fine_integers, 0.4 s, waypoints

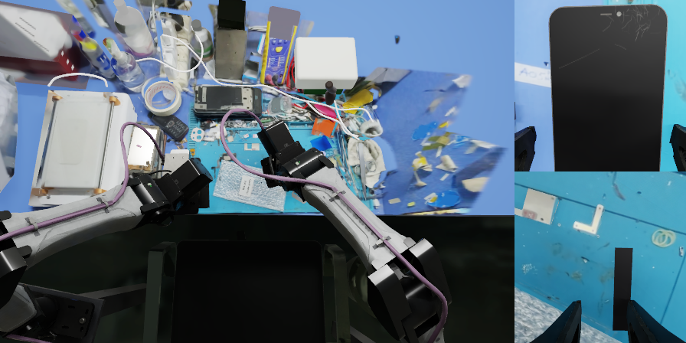R 417 -41 18, 29 14 -95, 46 -89 1, 31. L 318 180 14, 33 6 -94, 19 -98 0, 90. Camera 182 -27 818, 26 5 -97, 18 -98 0
41685,-4145,1769,-29442,-7184,-4938,3055,31793,17971,1403,-30495,-2999,-5308,8960

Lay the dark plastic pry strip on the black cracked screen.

41914,-4767,910,-29596,-7017,-4912,2968,31831,17930,1113,-30682,-2917,-5223,8960
